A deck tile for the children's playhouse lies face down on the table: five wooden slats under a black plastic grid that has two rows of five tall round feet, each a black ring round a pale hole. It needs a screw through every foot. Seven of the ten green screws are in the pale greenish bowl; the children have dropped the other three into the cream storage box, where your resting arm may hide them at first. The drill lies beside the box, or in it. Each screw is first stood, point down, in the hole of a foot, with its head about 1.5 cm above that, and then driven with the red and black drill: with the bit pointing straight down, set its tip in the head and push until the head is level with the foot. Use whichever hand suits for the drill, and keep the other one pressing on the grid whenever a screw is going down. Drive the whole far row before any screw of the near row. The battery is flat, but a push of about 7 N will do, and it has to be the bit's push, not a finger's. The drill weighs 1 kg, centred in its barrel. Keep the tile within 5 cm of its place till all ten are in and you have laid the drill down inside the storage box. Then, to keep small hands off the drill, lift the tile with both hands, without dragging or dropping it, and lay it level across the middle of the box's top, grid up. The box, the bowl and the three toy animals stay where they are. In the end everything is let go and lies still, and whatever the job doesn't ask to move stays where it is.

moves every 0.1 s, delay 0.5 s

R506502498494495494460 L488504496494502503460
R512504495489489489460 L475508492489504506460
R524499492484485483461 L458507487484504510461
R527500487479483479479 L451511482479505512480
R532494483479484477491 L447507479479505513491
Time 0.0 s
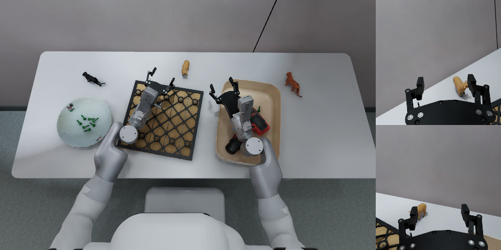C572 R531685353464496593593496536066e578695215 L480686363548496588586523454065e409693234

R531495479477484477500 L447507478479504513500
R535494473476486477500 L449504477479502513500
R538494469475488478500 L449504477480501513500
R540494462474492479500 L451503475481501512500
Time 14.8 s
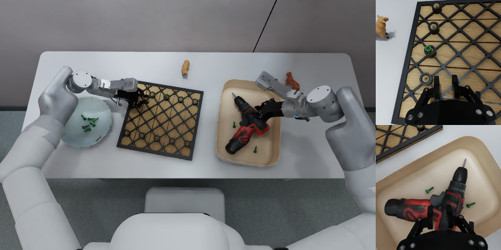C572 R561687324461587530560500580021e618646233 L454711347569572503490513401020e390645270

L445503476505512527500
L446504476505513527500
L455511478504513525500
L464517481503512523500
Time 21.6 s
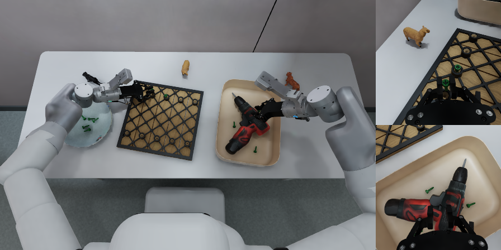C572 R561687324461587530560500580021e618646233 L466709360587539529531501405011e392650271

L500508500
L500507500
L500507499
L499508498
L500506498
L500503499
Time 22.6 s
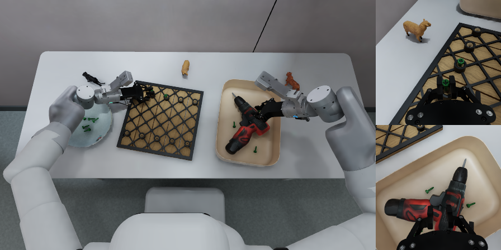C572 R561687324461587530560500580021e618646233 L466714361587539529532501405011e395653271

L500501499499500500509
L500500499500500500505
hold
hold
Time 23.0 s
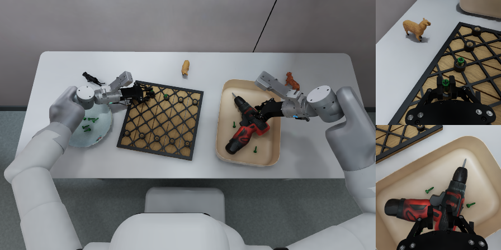C572 R561687324461587530560500580021e618646233 L465714361587539529532501405011e395653271

hold
hold
hold
hold
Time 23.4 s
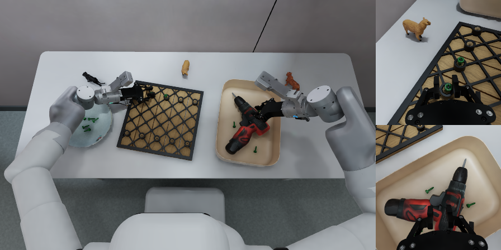C572 R561687324461587530560500580021e618646233 L465715361587539529532500405021e395653271

hold
L497493499
L493485497
L488484496509504507500
L486487495518509513500
L486491492523512517500
L484494491525513518500
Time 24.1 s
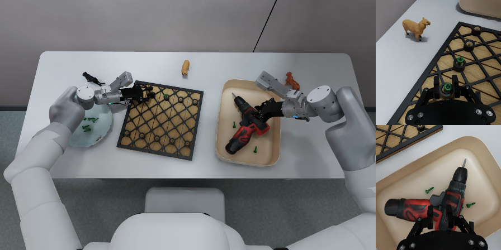C572 R561687324461587530560500580021e618646233 L465714360587539529531500405021e393652271

L483495489525514518500
L481497490525514518500
L480497489525516518500
L479497488524517518500
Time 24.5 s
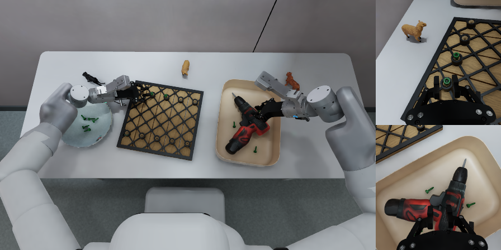C572 R561687324461587530560500580021e618646233 L460710358583547529519526405021e388647268

L478497489524518517500
L477497489523518516500e488496484
L476498489522519517500e489497484
L476497490522520516500
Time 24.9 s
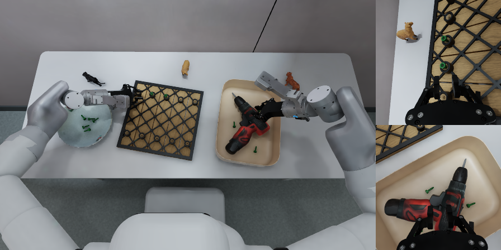C572 R561687324461587530560500580021e618646233 L452710353577556531487561422021e381641263

L475496490520521516500
L474496491519522516500
L474496493519523516500
L474497493518524517500
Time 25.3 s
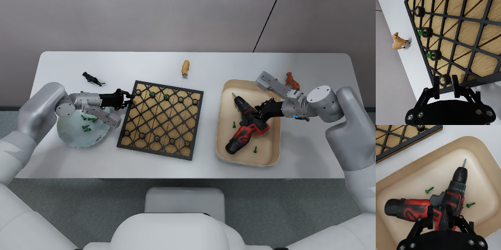C572 R561687324461587530560500580021e618646233 L443710348570564531451575456021e377638258

L474499493516525517500
L474500493514526516500
L471503493513526516500
L468504495512526517500
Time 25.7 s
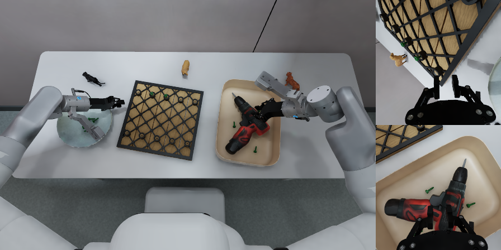C572 R561687324461587530560500580021e618646233 L432710344564571528426567500021e374636254

L469504494510527517500
L471503495509528516500
L471502496508529516500
L471502495507529516500
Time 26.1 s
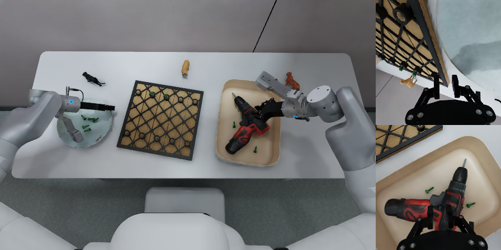C572 R561687324461587530560500580021e618646233 L421712340556580521421543544021e373633253

L473502496506530516500
L474503496504530515500
L480507498503526513500
L484511499502523512500e510485514
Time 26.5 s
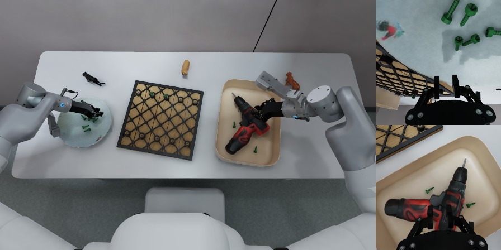C572 R561687324461587530560500580021e618646233 L407715336540591511446515583021e374629255

L491507500501513506500e507487510
L495498503501503502500
L497497504
L499499503
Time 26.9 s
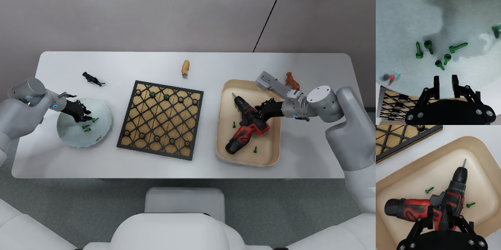C572 R561687324461587530560500580021e618646233 L398717334526597504479502598021e375626257

L499499503
L499499502
L499499502
hold
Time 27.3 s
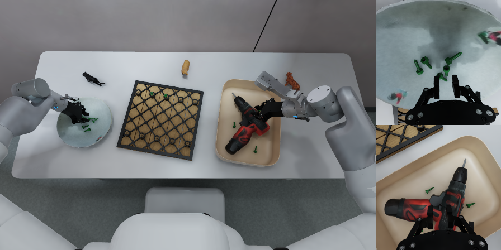C572 R561687324461587530560500580021e618646233 L396719334521598502490501600021e377623260

hold
hold
hold
L500506500
L500510500
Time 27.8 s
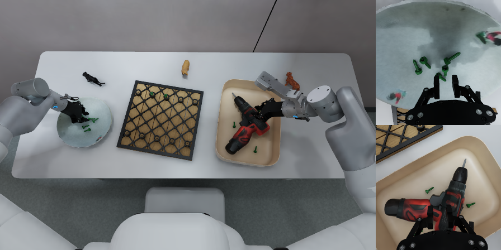C572 R561687324461587530560500580021e618646233 L396719334521598502490500599021e377623260

L499512499499501500500
L499510499e506493508
L499507499e506490507
L497505499
L499505500
L500508499
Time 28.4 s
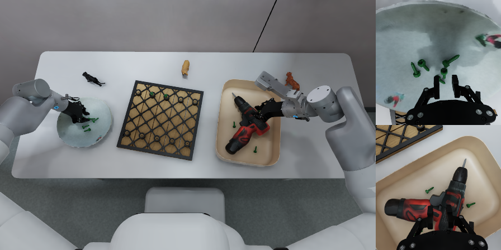C572 R561687324461587530560500580021e618646233 L396721335521598502491500600021e378623261

L499508499
L499505499500501501495
L500502499500500501495
L501501499500500500494
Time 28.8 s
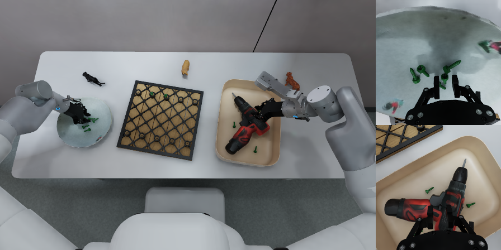C572 R561687324461587530560500580021e618646233 L396724334521598502491500600021e380622263

L502501498500501499494
L502501498500501500494
L501501498499500500495
L501501498499500500495
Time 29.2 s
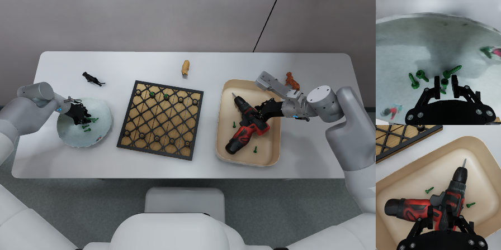C572 R561687324461587530560500580021e618646233 L395725335520598502491500600017e380623263

L500501499500500500495
L500501499500500500495
L500501499500500500507
hold
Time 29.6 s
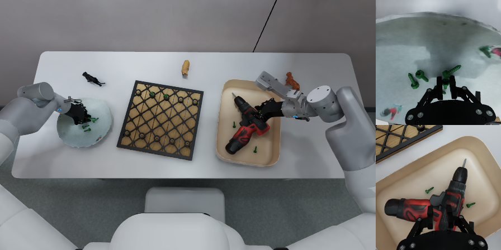C572 R561687324461587530560500580021e618646233 L396725335521598502491500600011e380623263

hold
hold
L500492499
L500483499
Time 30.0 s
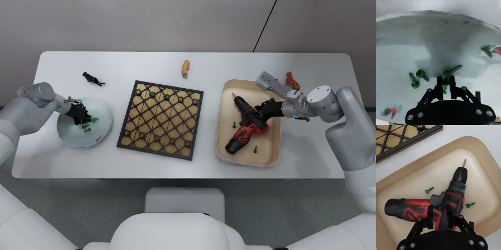C572 R561687324461587530560500580021e618646233 L396725334521598502491500600011e380623263

L510477500499491490500
L519477500497481481500
L522478500496477476500
L525478500496476474500
L526479500494477474500
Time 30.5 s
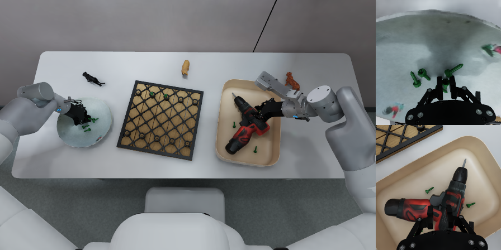C572 R561687324461587530560500580021e618646233 L396723334520598502491500600011e379623262

L530479499493478473500
L532480500493479472500
L532480499493480472500
L532481499491481472500
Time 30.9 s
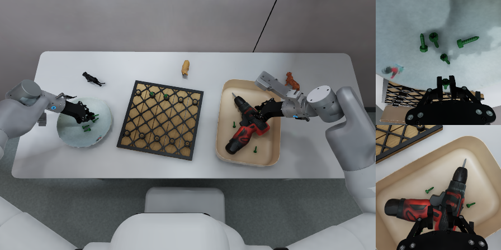C572 R561687324461587530560500580021e618646233 L406713333550586506464514592011e376624257

L533482499491482472500
L533485501491482471500
L534487500490483471500
L534492502490483471500
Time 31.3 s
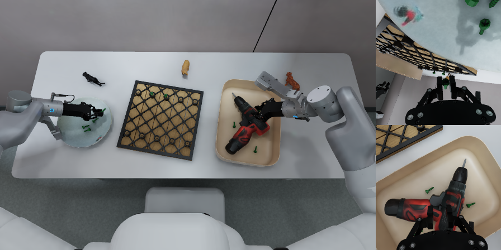C572 R561687324461587530560500580021e618646233 L420704334577561518449543574011e372628251

L535494503490483471500
L536499504489483472500
L538500505489483471500
L538502505489483471500
